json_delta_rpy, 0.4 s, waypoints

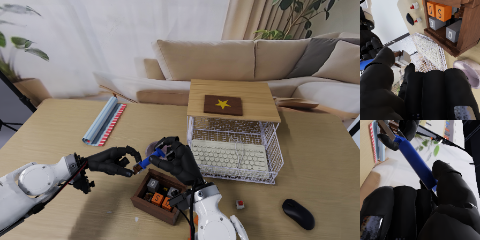R 398 50 285, 20 92 34, -98 17 11, 15, tips 5 -130 205, 14 -147 192, -20 -127 106, -7 -125 94, 13 -116 90. L 404 124 190, -39 -92 -1, 88 -37 -30, 34, tips -20 131 208, -2 171 203, -19 130 106, -5 129 94, 12 123 88. Camera 93 -24 719, 70 1 -72, 1 -100 -1

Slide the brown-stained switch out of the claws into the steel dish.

{"right": {"rotation": {"roll": 0.1, "pitch": 0.0, "yaw": 0.0}, "grip": 0.00, "thumb": {"thumb_x": -0.3, "thumb_y": 0.3, "thumb_z": 0.2}, "index": {"index_x": 0.0, "index_y": -0.2, "index_z": 0.2}, "ring": {"ring_x": -0.1, "ring_y": -0.1, "ring_z": -0.1}}, "left": {"position": {"x": -5.3, "y": -8.8, "z": -0.6}, "rotation": {"roll": -0.1, "pitch": -0.1, "yaw": 0.0}, "grip": 0.00, "thumb": {"thumb_x": 8.4, "thumb_y": 7.3, "thumb_z": -2.8}, "index": {"index_x": 5.6, "index_y": -10.9, "index_z": -5.8}}}
